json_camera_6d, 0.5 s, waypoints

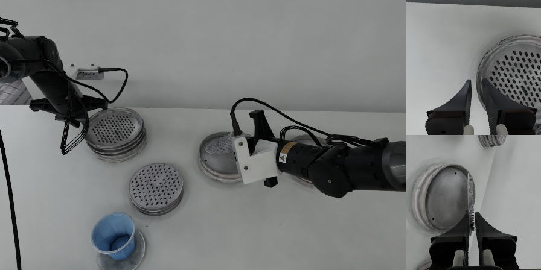R 94 20 545, -47 -14 87, -27 -92 -29, 10. L -308 -33 607, -6 49 87, 100 -4 9, 16. Camera 496, 3 -70 -71
{"right": {"position": [0.094, 0.020, 0.545], "rotation": [-0.842, 0.367, -0.396, -0.265, -0.920, -0.289], "gripper": 0.010}, "left": {"position": [-0.308, -0.033, 0.607], "rotation": [-0.079, -0.870, 0.486, 0.995, -0.041, 0.088], "gripper": 0.016}}

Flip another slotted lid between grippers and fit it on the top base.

{"right": {"position": [0.090, 0.021, 0.552], "rotation": [-0.842, 0.365, -0.397, -0.259, -0.919, -0.297], "gripper": 0.000}, "left": {"position": [-0.307, -0.028, 0.612], "rotation": [-0.075, -0.869, 0.489, 0.996, -0.039, 0.084], "gripper": 0.016}}
